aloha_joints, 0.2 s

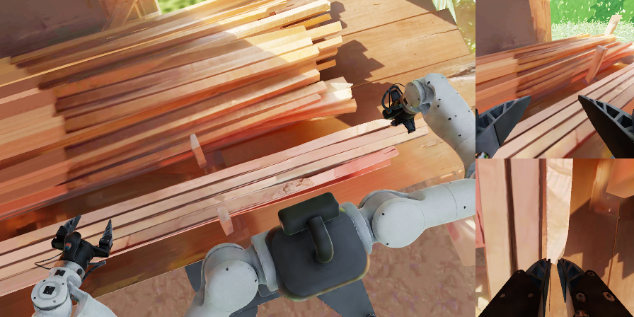R joints -153 -6 137 -97 0 1 72, 296 -476 112, 0 7 -100, 100 0 0, 8. L joints 146 -44 -171 -100 -32 28 -79, 253 507 309, 71 -40 -58, -49 -87 -1, 80. Camera -4 181 1514, 24 -8 -97, -33 -94 0
[2.546, -0.766, -2.981, -1.754, -0.566, 0.495, -1.387, 1.00, -2.664, -0.103, 2.396, -1.687, 0.004, 0.010, 1.265, 0.10]

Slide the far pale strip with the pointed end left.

[2.546, -0.766, -2.981, -1.754, -0.566, 0.495, -1.387, 1.00, -2.665, -0.105, 2.394, -1.736, 0.009, 0.050, 1.261, 0.10]
